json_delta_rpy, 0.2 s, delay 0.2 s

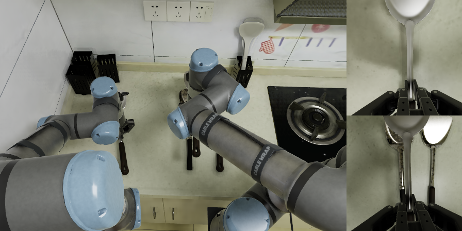R 362 -120 143, 0 0 -100, 0 -100 0, 14. L 332 171 46, 1 0 -100, 25 -97 0, 14. Camera -157 -55 994, 53 2 -85, 4 -100 0

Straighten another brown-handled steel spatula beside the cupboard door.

{"right": {"grip": 0.00}, "left": {"position": {"x": 17.4, "y": -11.7, "z": -4.4}, "rotation": {"roll": 0.0, "pitch": 0.0, "yaw": -5.9}, "grip": 0.00}}
